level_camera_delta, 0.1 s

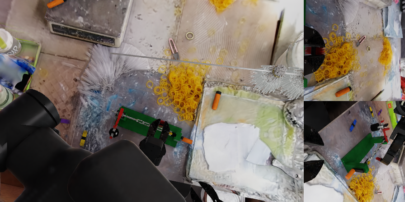R 163 1118 -136, -48 57 66, 81 0 59, 29. L 34 1078 89, 29 59 76, 94 0 -35, 16. Camera 1229, 0 99 16, 100 0 0

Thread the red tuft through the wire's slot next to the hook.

R500500500500500500501 L499506496500500498497
